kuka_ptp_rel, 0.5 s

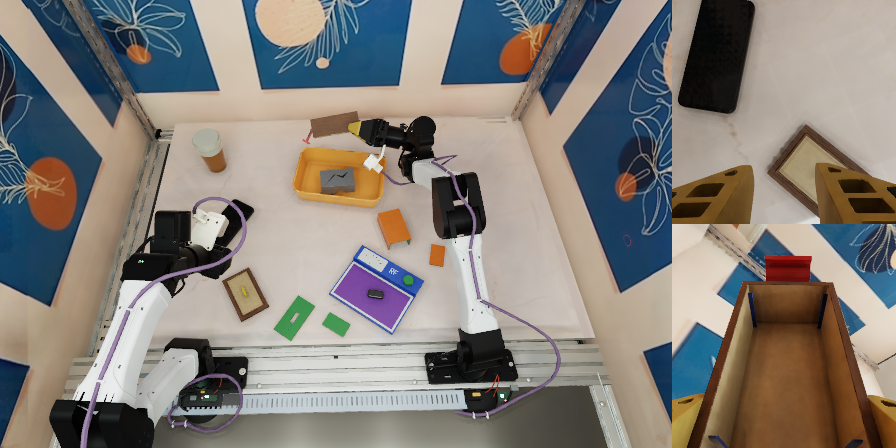R joints 10 153 115 61 -69 -110, 579 -60 180, 19 97 14, -65 2 76, 72. L joints -4 50 43 -49 9 13, 232 262 151, 53 -20 -82, -35 -94 1, 32. Camera -172 -12 961, 51 0 -86, -2 -100 -2

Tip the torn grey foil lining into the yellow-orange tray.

R: PTP_REL {A1 -0.02, A2 0.11, A3 0.33, A4 -0.09, A5 -0.28, A6 9.14}
R: GRIP(61.5)
L: GRIP(31.9)
